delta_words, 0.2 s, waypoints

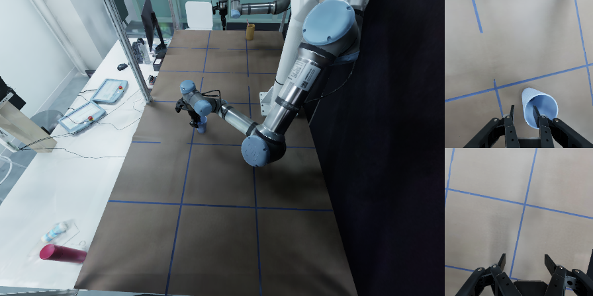R 6 826 1938, 2 100 3, -15 -2 99, 88. L -161 903 813, 4 99 11, 27 -11 96, 45. Camera 1013, 0 82 57, 100 1 0

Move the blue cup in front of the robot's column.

L right 1 down 15 away 2 tipaway 0 close 3
